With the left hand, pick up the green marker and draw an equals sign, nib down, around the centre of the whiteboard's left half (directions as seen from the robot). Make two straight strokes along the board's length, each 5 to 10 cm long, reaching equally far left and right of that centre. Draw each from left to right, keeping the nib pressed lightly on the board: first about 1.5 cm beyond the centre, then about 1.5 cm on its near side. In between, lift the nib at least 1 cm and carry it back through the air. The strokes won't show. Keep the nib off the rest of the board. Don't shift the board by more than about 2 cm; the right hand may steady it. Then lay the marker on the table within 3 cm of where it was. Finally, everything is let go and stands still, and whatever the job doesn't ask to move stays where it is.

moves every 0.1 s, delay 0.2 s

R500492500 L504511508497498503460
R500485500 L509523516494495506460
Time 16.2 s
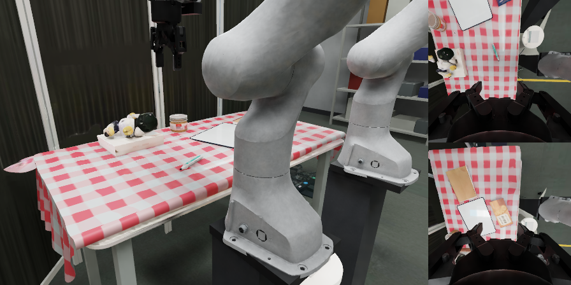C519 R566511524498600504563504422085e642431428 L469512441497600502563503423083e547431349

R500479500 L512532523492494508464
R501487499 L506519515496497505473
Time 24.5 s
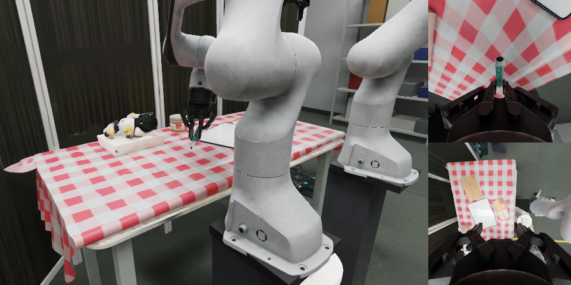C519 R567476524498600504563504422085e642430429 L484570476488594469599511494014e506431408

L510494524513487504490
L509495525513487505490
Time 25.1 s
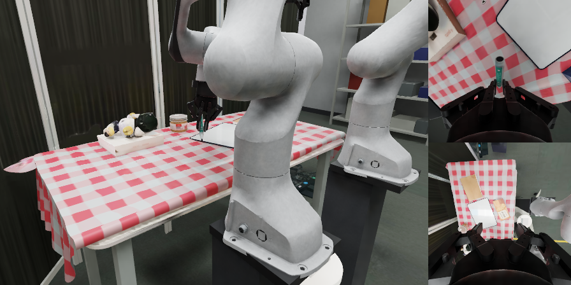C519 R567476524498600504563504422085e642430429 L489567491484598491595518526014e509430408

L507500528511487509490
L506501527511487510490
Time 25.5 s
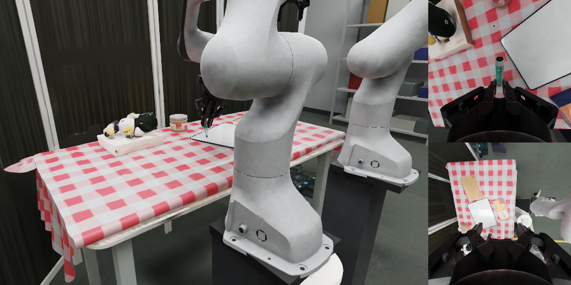C519 R567476524498600504563504422085e642430429 L492567502472596502585524548014e510432412

L506502528508487512490
L506503527508487513490
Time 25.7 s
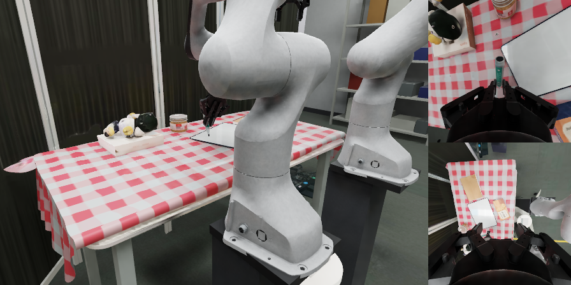C519 R567476524498600504563504422085e642430429 L494567508464593505577526558014e511433416

L506504528507487513490
L506504527506487514490
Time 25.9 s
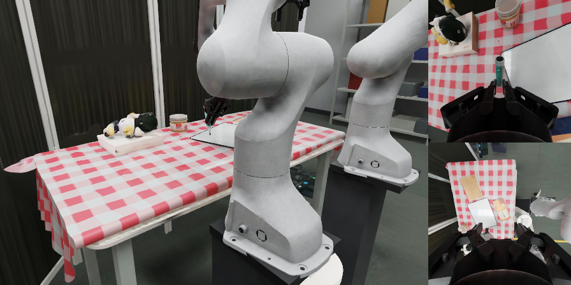C519 R567476524498600504563504422085e642430429 L496568513456590506569529566014e512436420

L504502517503493508490
L502503514502494508490
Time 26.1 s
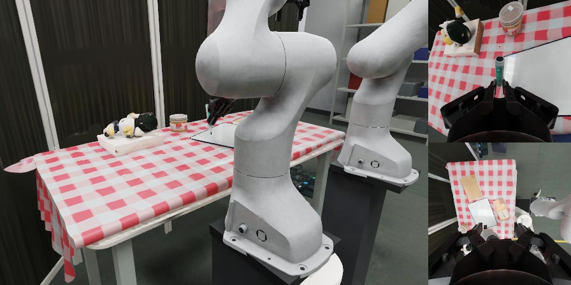C519 R567476524498600504563504422085e642430429 L497569518447585505559532574014e514439426

L499502513503492508490
L503505517503492509490
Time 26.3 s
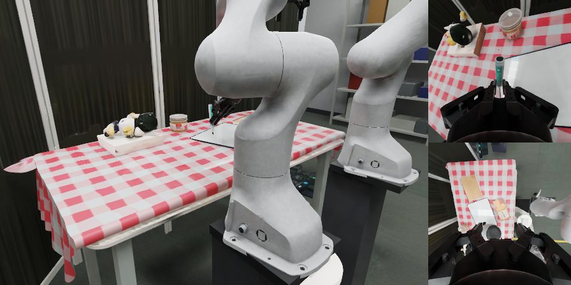C519 R567476524498600504563504422085e642430429 L498569520443582504555534577014e516442430

L507505512502496505490
L500502506501497505490
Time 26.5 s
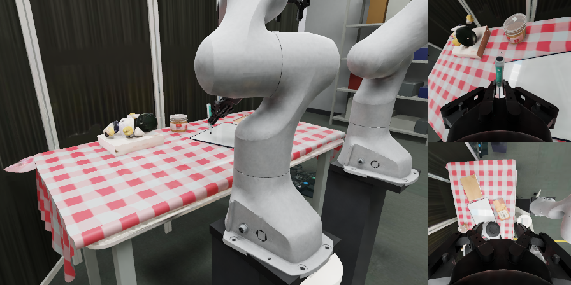C519 R567476524498600504563504422085e642430429 L499571524438578502548536580014e517445433

L497502505501496505490
L501505506501496505490
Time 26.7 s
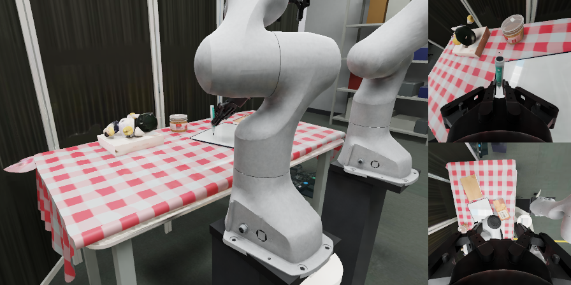C519 R567476524498600504563504422085e642430429 L498572525435576501544537582014e518448436

L504507506501497505490
L500503505501497505490
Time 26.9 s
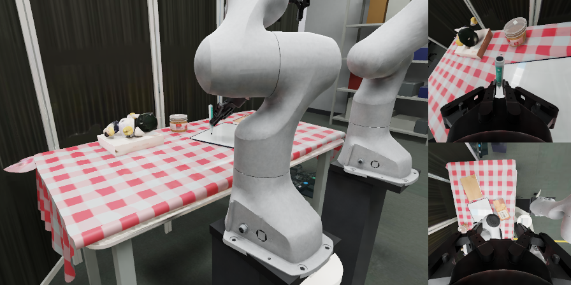C519 R567476524498600504563504422085e642430429 L499573526433574500541538583014e519449437

L500503506501496504490
L502504506500497504490
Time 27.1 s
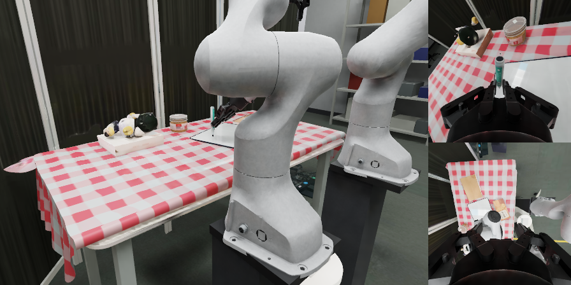C519 R567476524498600504563504422085e642430429 L499574527430572499538538584014e520452439

L501501503
hold
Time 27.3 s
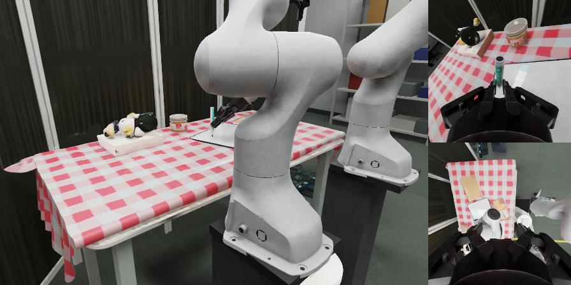C519 R567476524498600504563504422085e642430429 L499575528428570497535539585014e521454441

L499497500
hold
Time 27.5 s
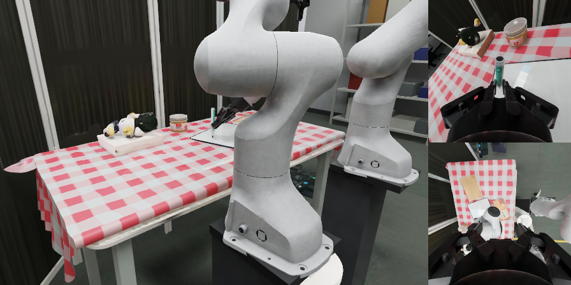C519 R567476524498600504563504422085e642430429 L499575528428569497534540585014e522454442

hold
hold
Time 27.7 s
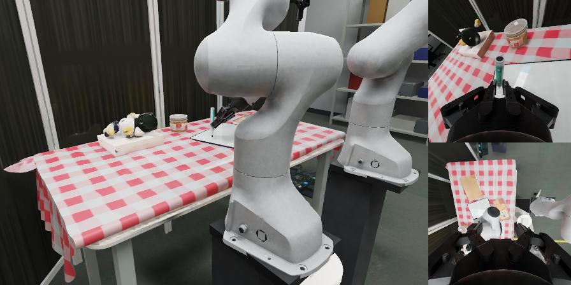C519 R567476524498600504563504422085e642430429 L499575528428569497534540585014e522454442

hold
hold
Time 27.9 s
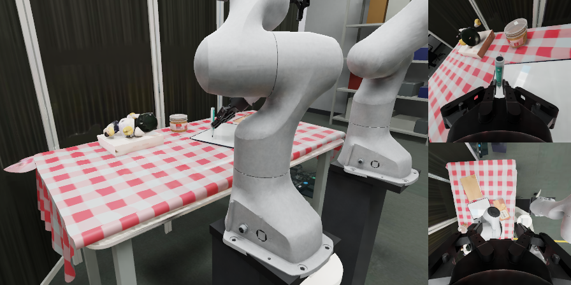C519 R567476524498600504563504422085e642430429 L499575528428569497534540585014e522454441

hold
hold
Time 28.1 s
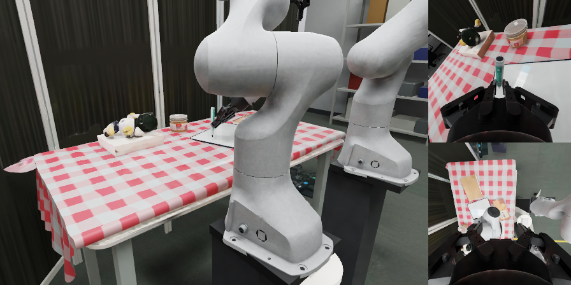C519 R567476524498600504563504422085e642430429 L499575528428569497534540585014e522454442

hold
L500504501
L501508502
L501510502
L500509502
L501504504
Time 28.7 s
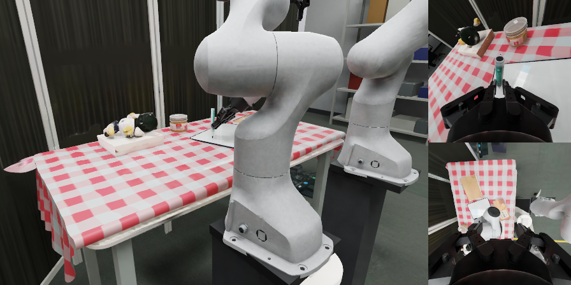C519 R567476524498600504563504422085e642430429 L500577528428569497534540585014e522455442

L502502506
L505503509
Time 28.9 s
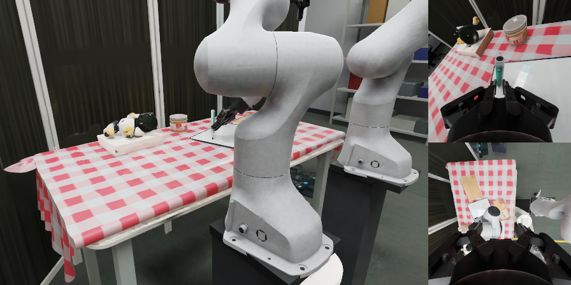C519 R567476524498600504563504422085e642430429 L500578529428569497534540585014e523456443

L506503511
L507503511e510508505
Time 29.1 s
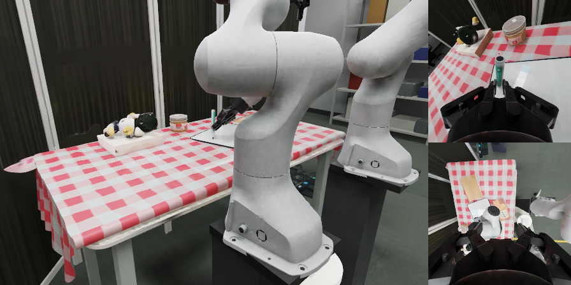C519 R567476524498600504563504422085e642430429 L500578530428569497534540585014e523457443

L507502511e510508505
L508502511
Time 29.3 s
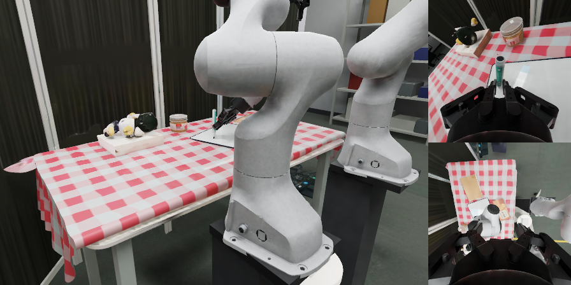C519 R567476524498600504563504422085e642430429 L501578532428569497534540585014e524458444

L507503511
L505503511
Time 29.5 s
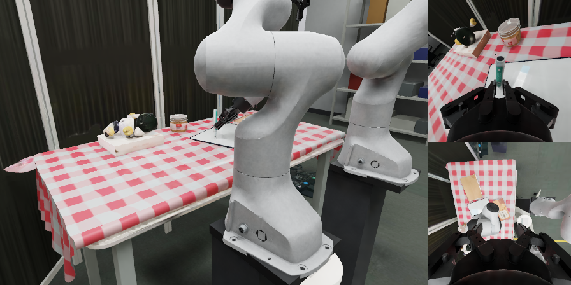C519 R567476524498600504563504422085e642430429 L503578534428569497535539585014e526459445

L506503511
L508503511
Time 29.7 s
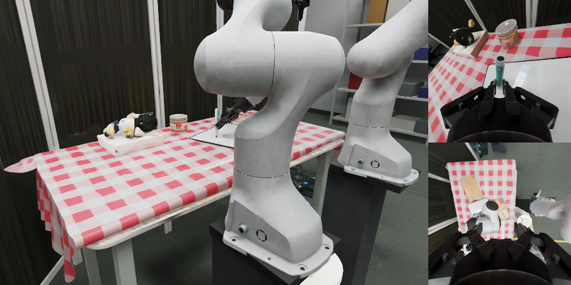C519 R567476524498600504563504422085e642430429 L504578536428569497534540585014e527461446

L508503510
L508503511
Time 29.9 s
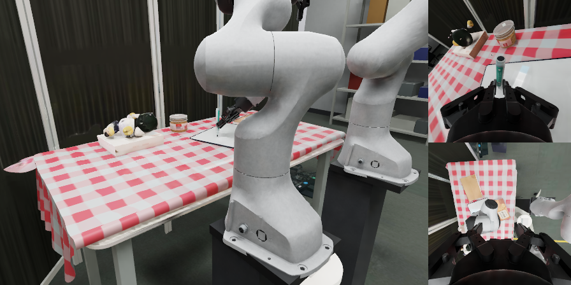C519 R567476524498600504563504422085e642430429 L505578538427569497534540585014e527463447

L507503511
L507503510
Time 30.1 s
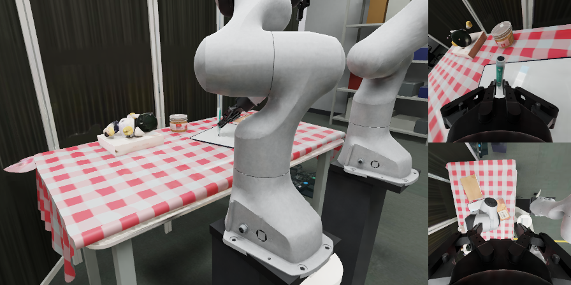C519 R567476524498600504563504422085e642430429 L507578540427569497534540585014e528464448

L507503509e508509504
L505494506e507501500
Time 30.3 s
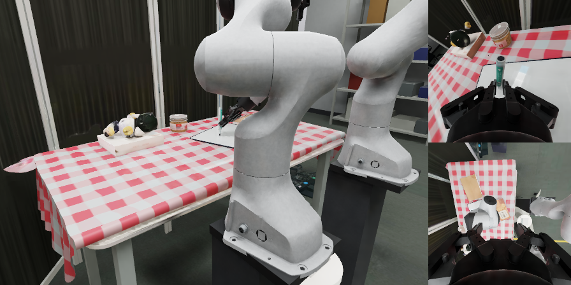C519 R567476524498600504563504422085e642430429 L508578543427569497534540585014e529466449

L503485504
L497482487
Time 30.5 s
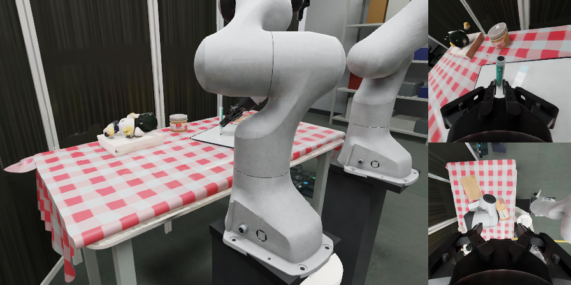C519 R567476524498600504563504422085e642430429 L509578544428569497534540585014e530466449

L493485471
L494492464
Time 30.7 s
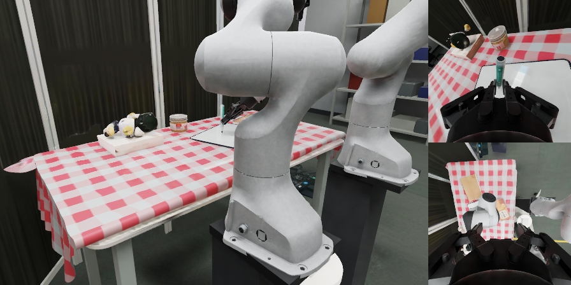C519 R567476524498600504563504422085e642430429 L509573543427569497534540585014e530463447

L495501468
L494509469
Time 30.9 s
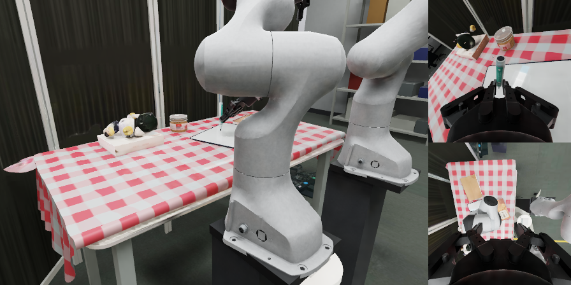C519 R567476524498600504563504422085e642430429 L508571535428569496534540585014e529458444

L495514471
L497513484
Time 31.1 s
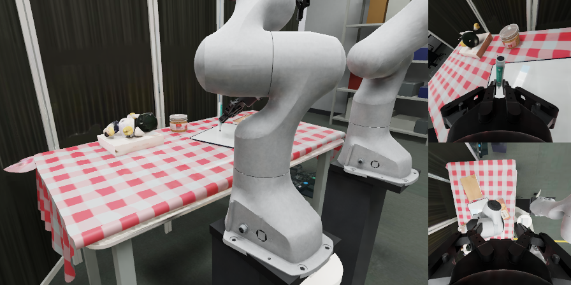C519 R567476524498600504563504422085e642430429 L507572529428569496534540585014e529454441

L499511497e507502501
L499511501e509505503
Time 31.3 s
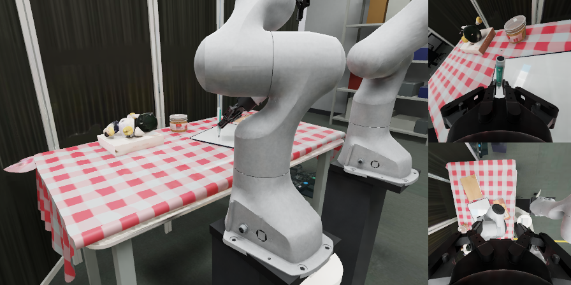C519 R567476524498600504563504422085e642430429 L506575524428569497534540585014e529453440

L500511500
L502505503
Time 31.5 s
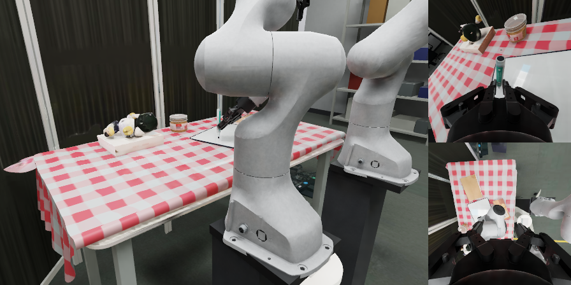C519 R567476524498600504563504422085e642430429 L506578524428569497534540585014e530453440

L503503505
L505503508
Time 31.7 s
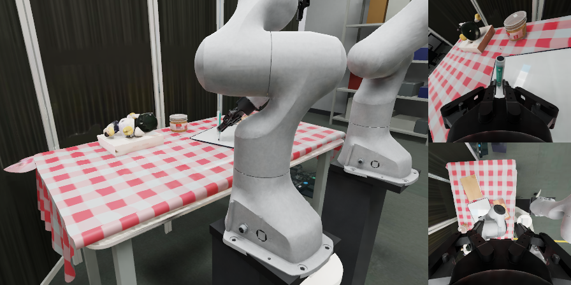C519 R567476524498600504563504422085e642430429 L506578525428569497534540585014e531454441

L507503510
L508503511
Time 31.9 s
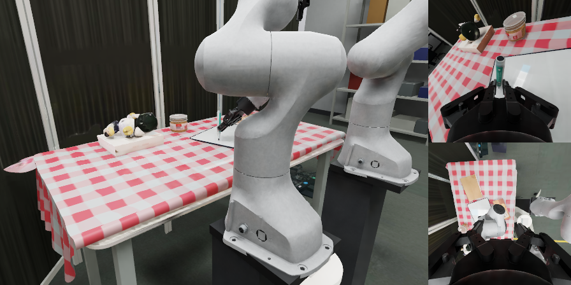C519 R567476524498600504563504422085e642430429 L506578526428569497534540585014e531454441

L508503511
L507503511e509508505
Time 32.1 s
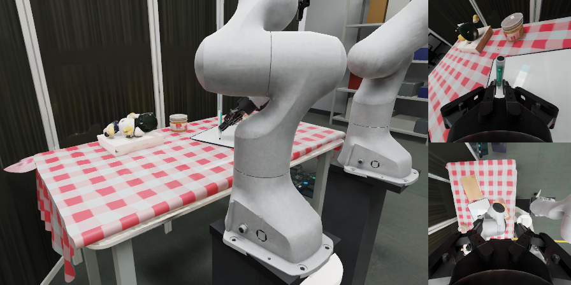C519 R567476524498600504563504422085e642430429 L508578528428569497534540585014e532456442

L507503511e510509505
L508503511
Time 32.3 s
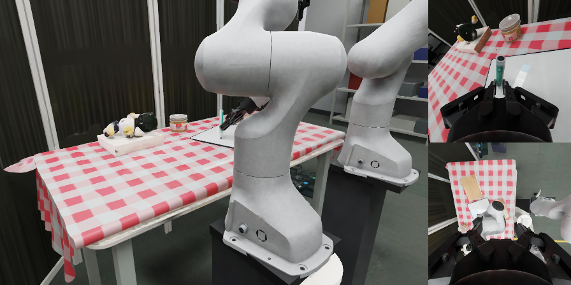C519 R567476524498600504563504422085e642430429 L509578531428569497534540585014e534458443

L508503511
L506503511
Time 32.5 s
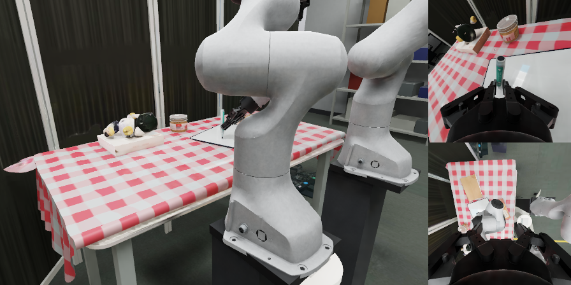C519 R567476524498600504563504422085e642430429 L511578532428569497534540585014e535459444

L507503511
L508503510
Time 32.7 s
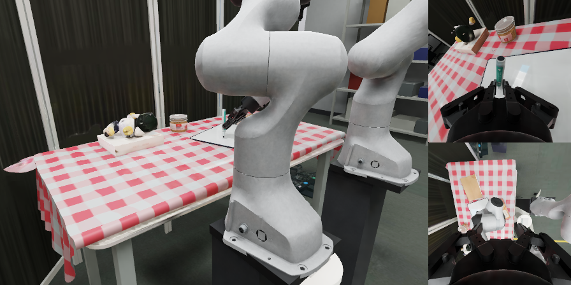C519 R567476524498600504563504422085e642430429 L512578534428569497534540585014e535460445

L508503510
L507503510
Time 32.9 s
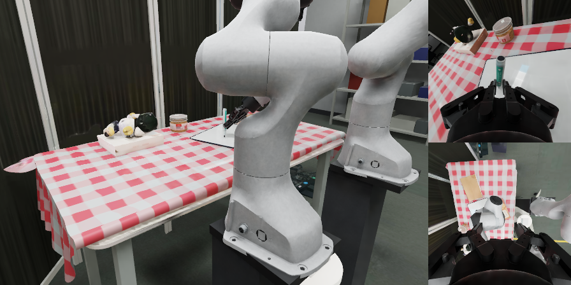C519 R567476524498600504563504422085e642430429 L513578536428569497534540585014e536462446

L506503510
L504491506
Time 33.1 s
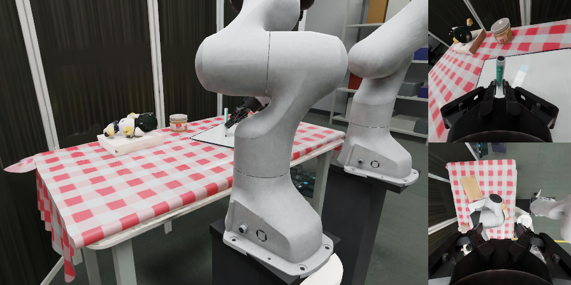C519 R567476524498600504563504422085e642430429 L514578538428569497534540585014e536463446

L503479503e505491493
L501481500e504490493
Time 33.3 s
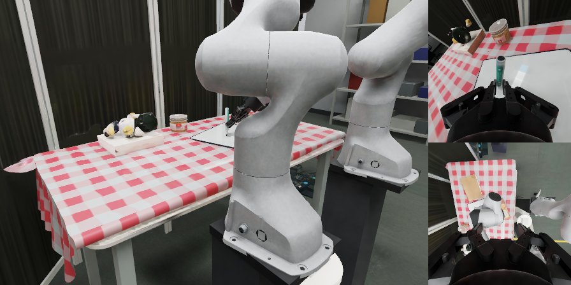C519 R567476524498600504563504422085e642430429 L515577540428569497535539585014e537464446

L501492498
L500506497
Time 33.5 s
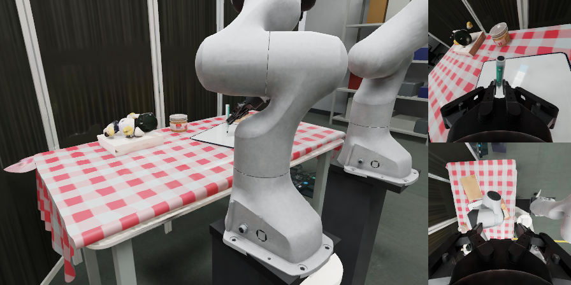C519 R567476524498600504563504422085e642430429 L516571541428569497535539585014e538462445

L498505499
L499500502
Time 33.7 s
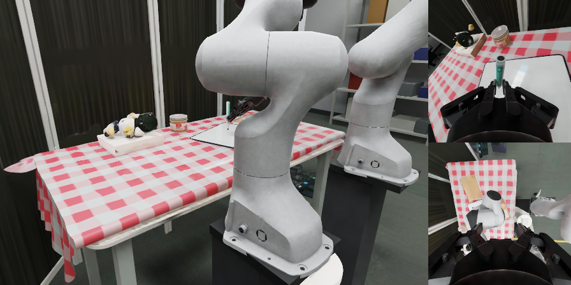C519 R567476524498600504563504422085e642430429 L516573540428569497534540585014e538462445

hold
hold
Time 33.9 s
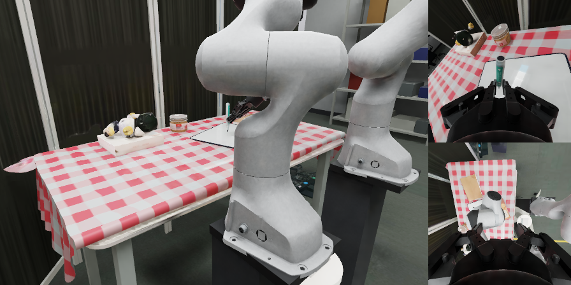C519 R567476524498600504563504422085e642430429 L515572540428569497534540585014e538462445

hold
hold
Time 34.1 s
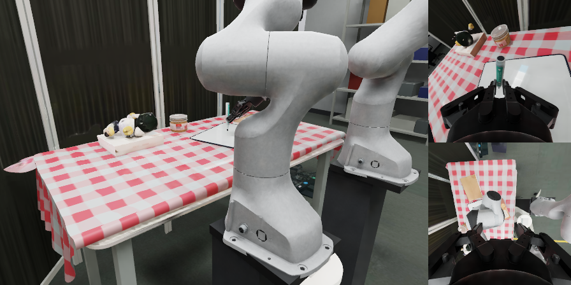C519 R567476524498600504563504422085e642430429 L516572540428569497534540585014e538462445

hold
hold
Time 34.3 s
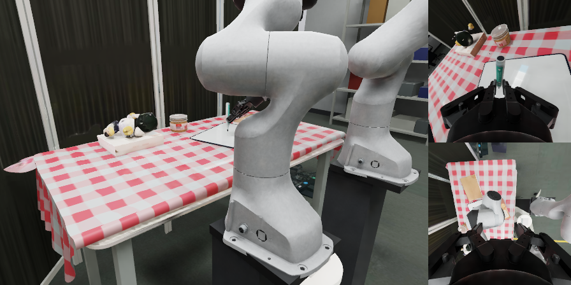C519 R567476524498600504563504422085e642430429 L515573540428569497534540585014e537461445

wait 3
L496494490500505493490
L491488480499510487490
L484486469497513484490
L482491468496513485490
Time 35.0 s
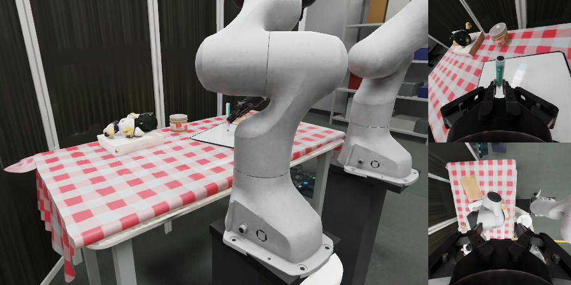C519 R567476524498600504563504422085e642430429 L515571537434575501543537582014e534455441

L489501469495513486490
L490501468494513486490
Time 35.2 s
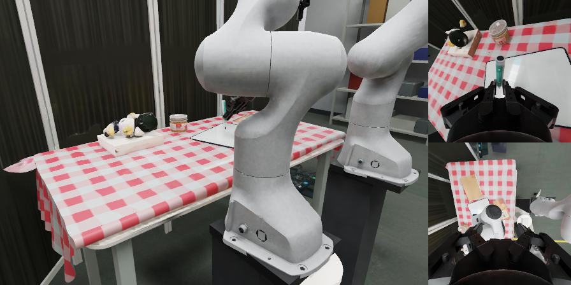C519 R567476524498600504563504422085e642430429 L510568529445583505558534574014e527445433

L488496469493513486490
L488496469493513486490
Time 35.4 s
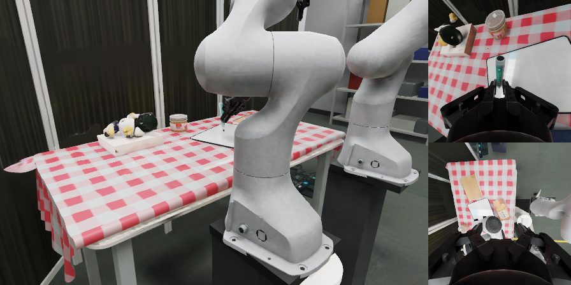C519 R567476524498600504563504422085e642430429 L508569525451587506565532569014e524441429

L488499468492513487490
L490500468491513488490
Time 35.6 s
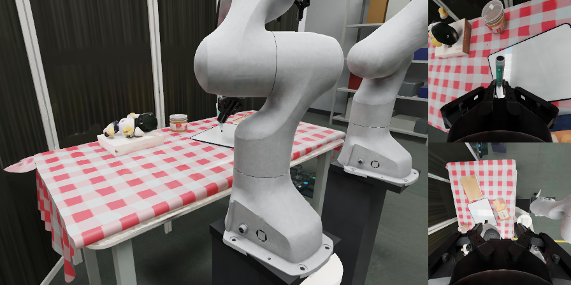C519 R567476524498600504563504422085e642430429 L505568519460592506574529560014e520437424

L489499469491513489490
L489499470490513489490
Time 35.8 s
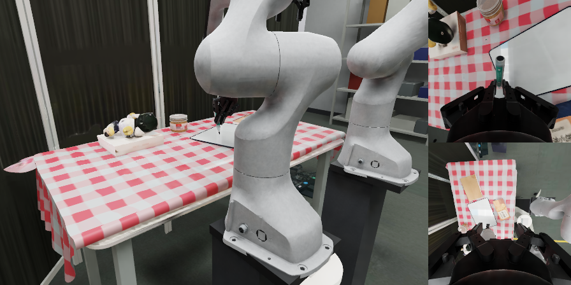C519 R567476524498600504563504422085e642430429 L503568512468595503582526551014e518435420

L488500469490513490490
L488500470489513491490
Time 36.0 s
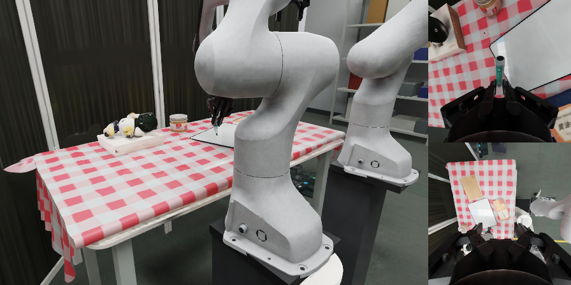C519 R567476524498600504563504422085e642430429 L500568506475597499589523540014e516433416

L488500470489514492490
L489501469488513492490
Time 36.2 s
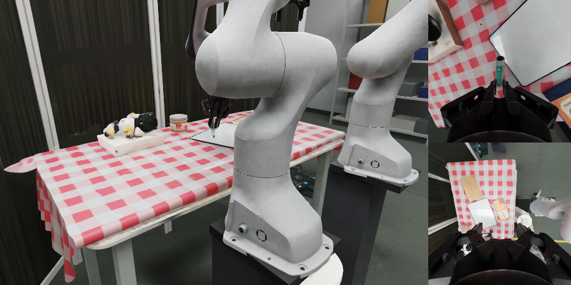C519 R567476524498600504563504422085e642430429 L497568500481598493593520529014e514432414

L488501469488513493490
L487502470488514494490
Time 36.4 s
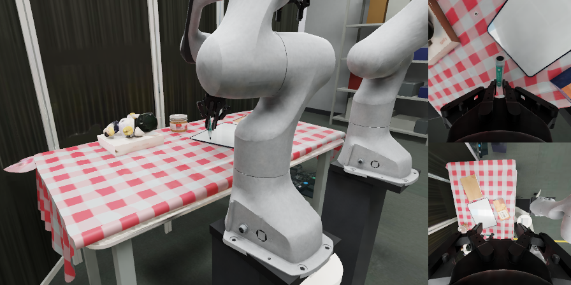C519 R567476524498600504563504422085e642430429 L495569493486598486597517518014e513431412

L488502471488513496490
L488503470487513496490
